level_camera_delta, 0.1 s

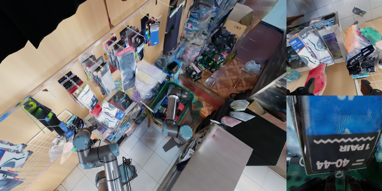R 434 2013 983, 18 98 11, -81 9 57, 18. L -401 1075 250, -24 88 42, -86 1 -51, 88. Camera 1501, 0 90 44, 100 0 0

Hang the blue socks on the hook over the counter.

R500447502501500500482
